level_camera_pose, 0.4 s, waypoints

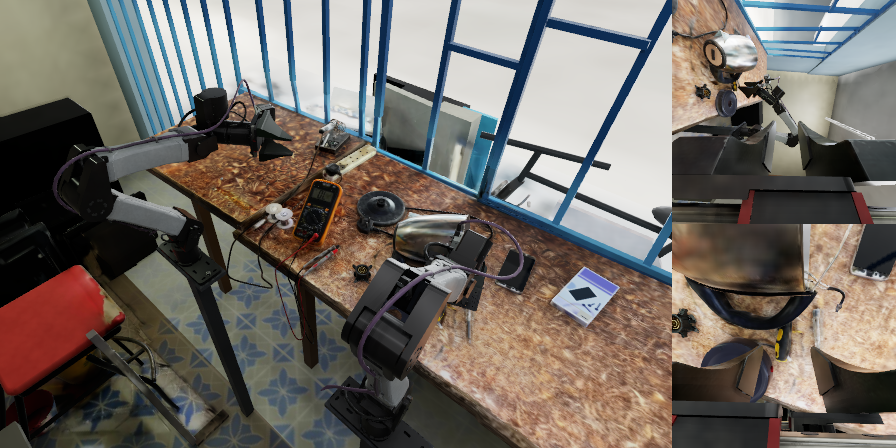R 260 782 569, 22 76 61, 94 1 -35, 76. L -113 531 811, 100 4 -7, 5 -100 5, 34. Camera 853, 0 70 72, 100 0 0
R565696392522576561594501465076 L472633453600504493505400505034

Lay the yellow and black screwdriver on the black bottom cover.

R565697392522575562594501466076 L472633453600504493505400505035
